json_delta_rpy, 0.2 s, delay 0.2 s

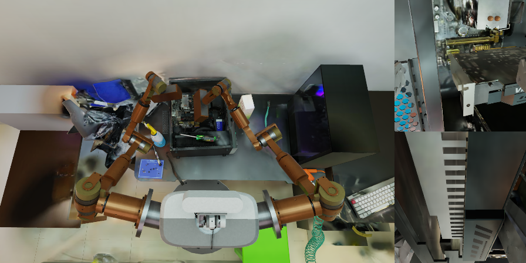R 498 71 169, -3 41 -91, -100 -6 1, 36. L 541 183 221, 2 -24 -97, 6 -97 24, 64. Camera -2 42 1373, 31 0 -95, 1 -100 0

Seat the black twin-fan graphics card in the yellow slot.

{"right": {"position": {"x": 1.1, "y": 3.2, "z": -3.5}, "grip": 0.00}, "left": {"position": {"x": -0.2, "y": -0.9, "z": -0.3}, "rotation": {"roll": -0.3, "pitch": 0.0, "yaw": -0.3}, "grip": 0.77}}
